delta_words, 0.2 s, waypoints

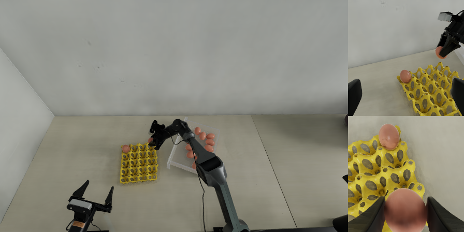R -99 855 506, -68 74 4, 17 11 98, 43. L -287 753 223, 18 12 98, 97 13 -19, 99. Camera 968, 2 78 63, 100 -3 0

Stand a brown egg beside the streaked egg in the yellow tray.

R left 46 up 11 near 5 tipleft 10 close 5 L right 0 open 1
